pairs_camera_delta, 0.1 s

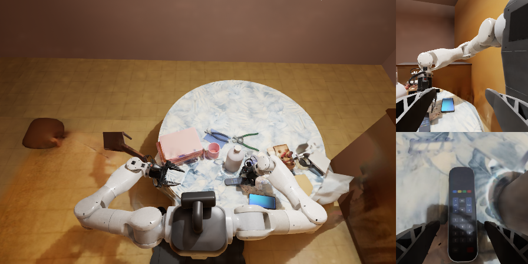R 277 292 1337, -43 50 75, -7 -85 52, 61. L -92 235 1114, 95 19 -23, -29 81 -51, 64. Camera 1337, -1 -54 -84

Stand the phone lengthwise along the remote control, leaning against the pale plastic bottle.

R: position x=+33 y=+17 z=-32 rotation rx=+2.3 ry=+2.5 rz=+1.2 grip=+22 | L: position x=+0 y=+0 z=+0 grip=+1
